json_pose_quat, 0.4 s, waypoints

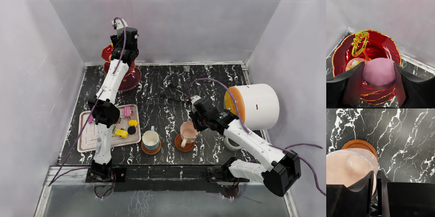R 211 -147 138, 47 28 -84, 48 -88 -3, 6. L 597 232 306, 83 47 -29, 49 -87 -2, 45. Camera -168 -4 953, 51 2 -86, 0 -100 -2
{"right": {"position": [0.211, -0.147, 0.138], "rotation": [0.084, -0.930, -0.231, -0.272], "gripper": 0.006}, "left": {"position": [0.597, 0.232, 0.306], "rotation": [0.159, -0.779, -0.197, -0.574], "gripper": 0.045}}

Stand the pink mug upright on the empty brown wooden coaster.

{"right": {"position": [0.195, -0.138, 0.121], "rotation": [0.103, -0.922, -0.237, -0.287], "gripper": 0.000}, "left": {"position": [0.596, 0.231, 0.309], "rotation": [0.157, -0.778, -0.197, -0.576], "gripper": 0.000}}
